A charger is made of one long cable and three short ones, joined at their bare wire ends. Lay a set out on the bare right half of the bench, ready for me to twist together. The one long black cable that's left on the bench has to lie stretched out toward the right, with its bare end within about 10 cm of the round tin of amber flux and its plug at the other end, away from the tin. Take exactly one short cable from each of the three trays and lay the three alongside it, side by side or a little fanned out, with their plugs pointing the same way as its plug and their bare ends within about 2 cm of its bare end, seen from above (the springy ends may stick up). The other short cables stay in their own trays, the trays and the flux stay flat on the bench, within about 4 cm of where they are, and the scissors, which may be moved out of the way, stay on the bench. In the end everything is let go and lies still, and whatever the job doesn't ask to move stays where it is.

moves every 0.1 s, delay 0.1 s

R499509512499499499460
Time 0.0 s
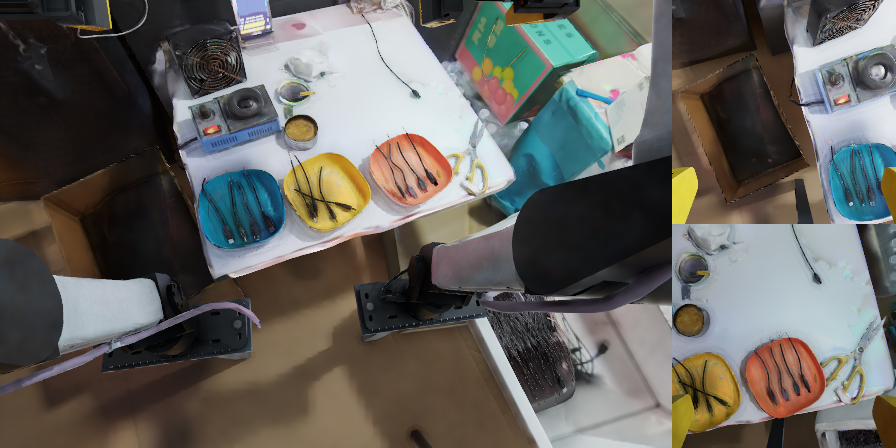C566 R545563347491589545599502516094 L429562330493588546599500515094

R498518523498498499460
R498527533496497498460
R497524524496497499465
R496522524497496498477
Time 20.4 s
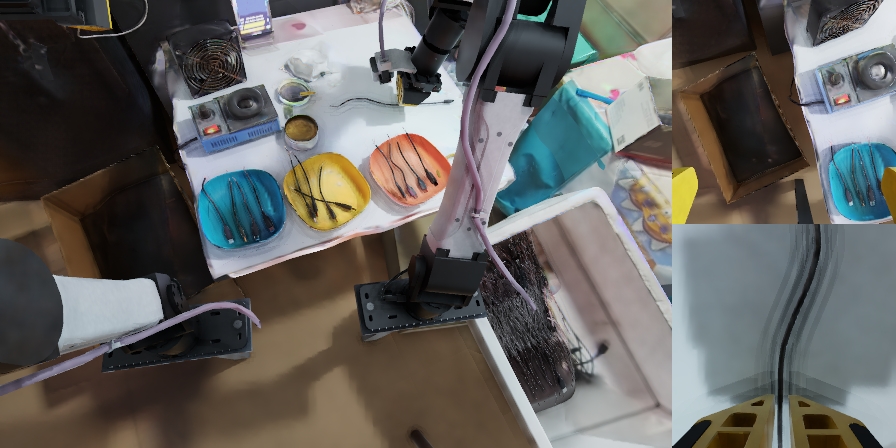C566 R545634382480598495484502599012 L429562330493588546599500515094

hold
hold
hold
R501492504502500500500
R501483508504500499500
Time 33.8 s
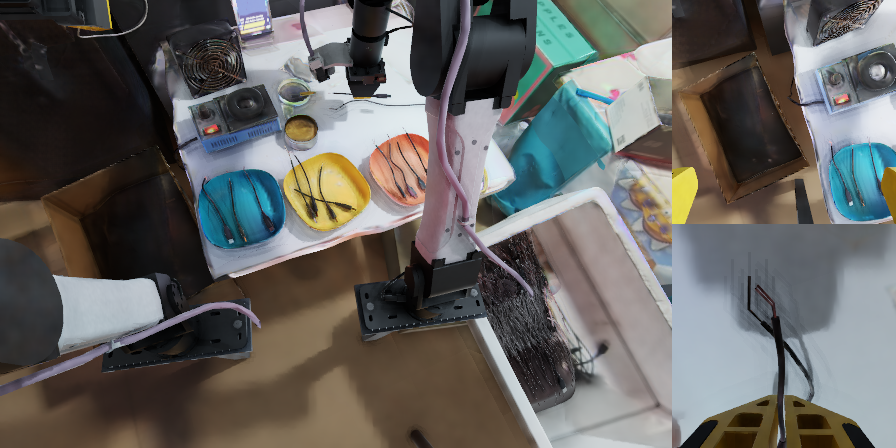C566 R521628377502600500489501599002 L429562330493588546599500515094

R505511500
R505508500
R505507500
R505507500499499501499
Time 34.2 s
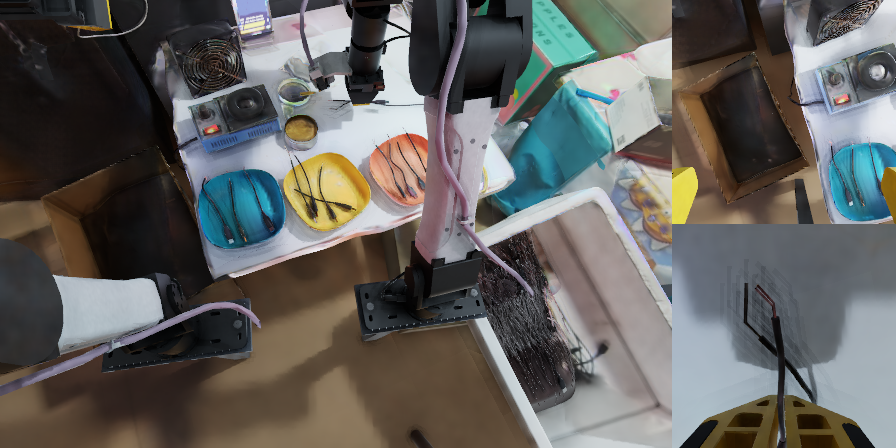C566 R521632377502600499487501599002 L429562330493588546599500515094

R505507500
R505506500
R505503500
R505500500
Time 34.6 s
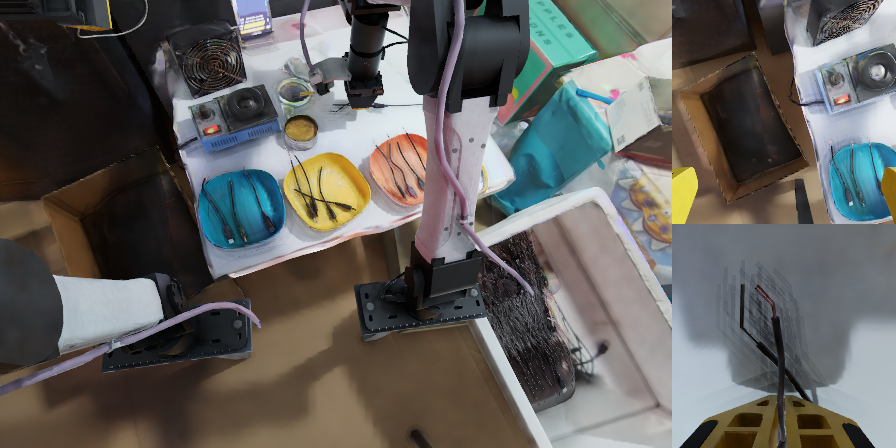C566 R521634377502600499486501599002 L429562330493588546599500515094

R505499501
R505499501
R505499501
R503499500
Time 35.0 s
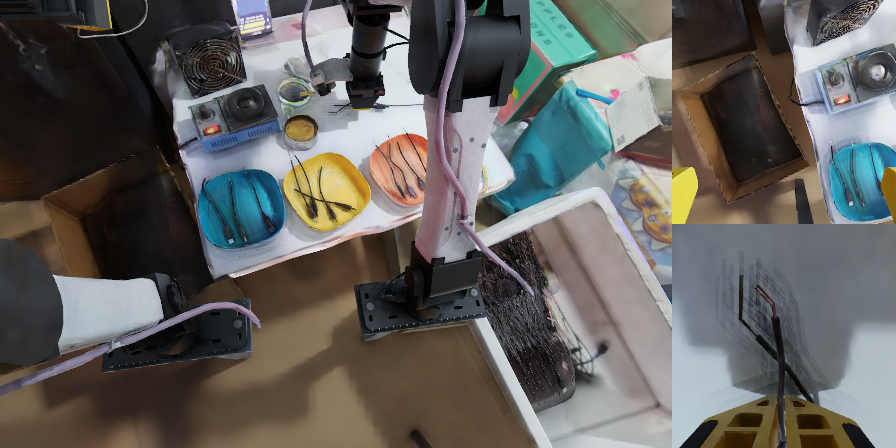C566 R522635377502600499486501599002 L429562330493588546599500515094

hold
hold
hold
hold
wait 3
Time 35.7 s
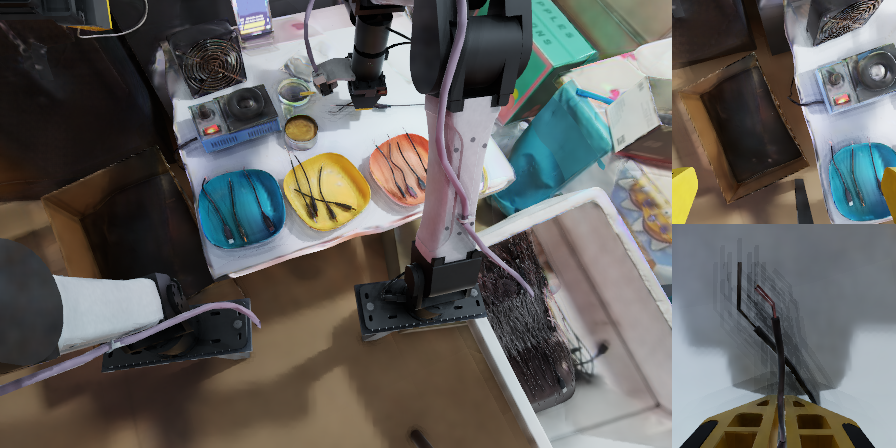C566 R522635377502600499486501599002 L429562330493588546599500515094

hold
hold
hold
R500499500500500500514
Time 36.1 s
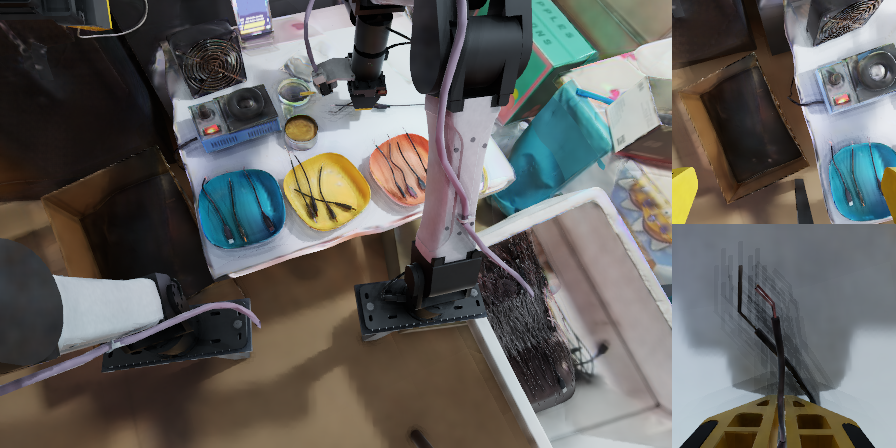C566 R522635377502600499486502599002 L429562330493588546599500515094

R500499500500500500513
R500499501500500500509
hold
hold
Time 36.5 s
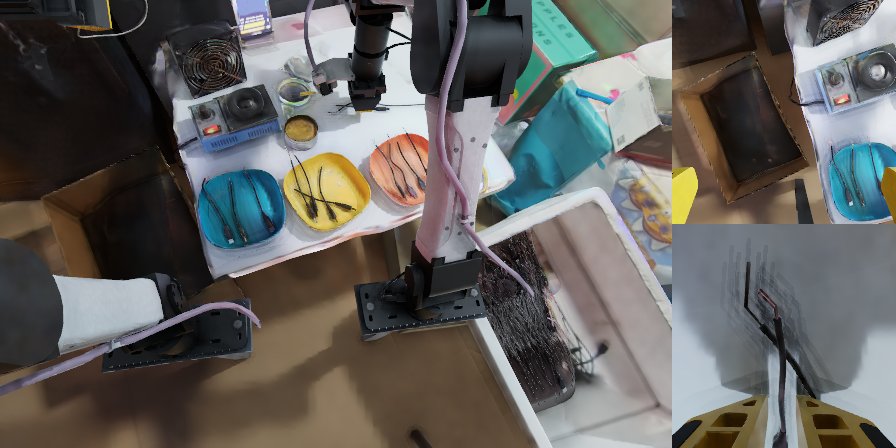C566 R522635377502600499486502599013 L429562330493588546599500515094

hold
R498490505502500501500
R498482509504500501500
R498464509504500501500
R498448508504501501500
R500446504505509501500
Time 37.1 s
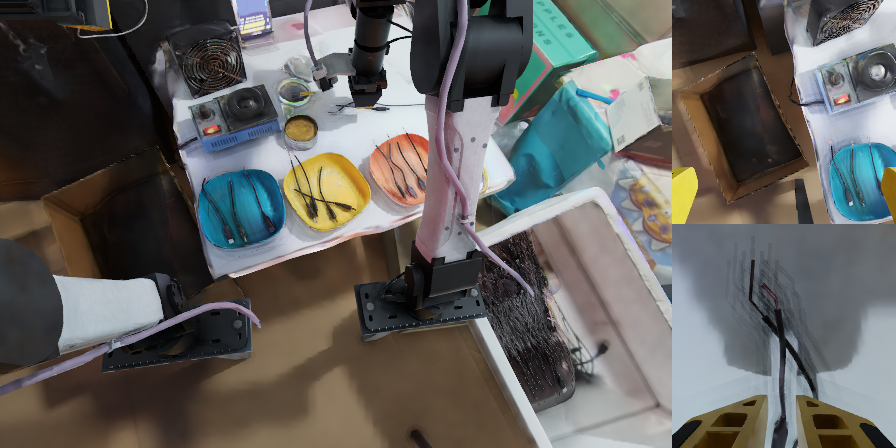C566 R522631377502600497486503599013 L429562330493588546599500515094

R502449502506517502500
R508458492505524501507
R512466486505527501507
R516477477504529501500
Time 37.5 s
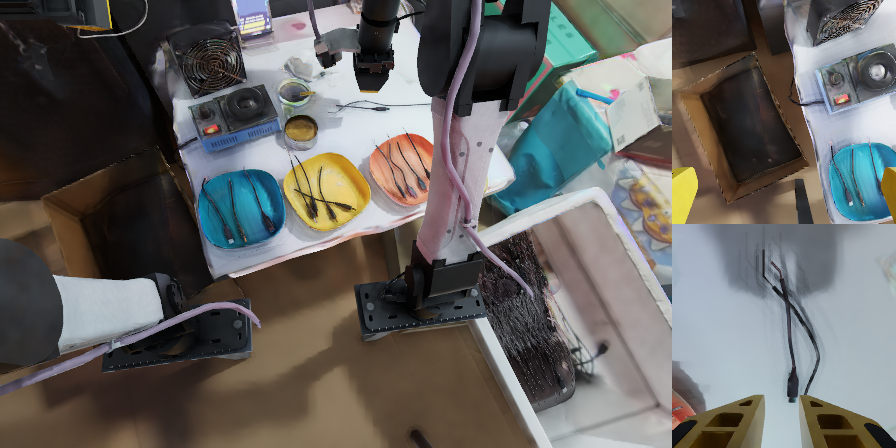C566 R523620376501600497496503600017 L429562330493588546599500515094

R518487470501529500500
R518493469501529500500
R517495472502529500500
R518494472502530500500
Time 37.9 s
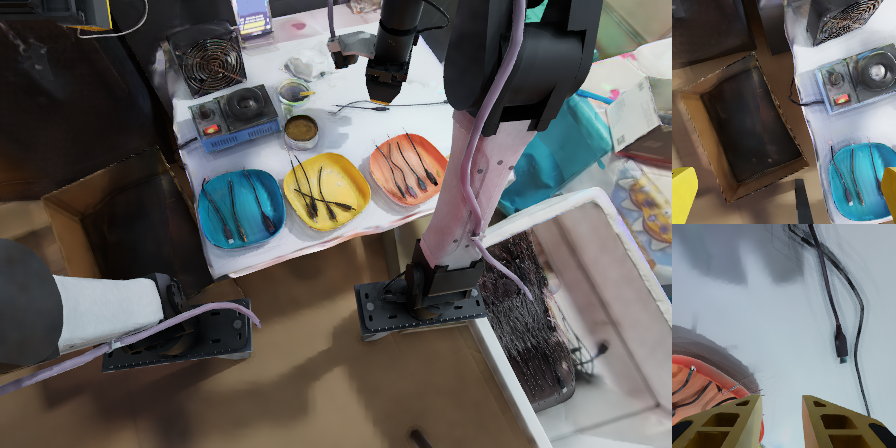C566 R530617365501600496526503597020 L429562330493588546599500515094

R518494472502530500500
R518494473503530500500
R517494473503529500500
R517494474503529500500
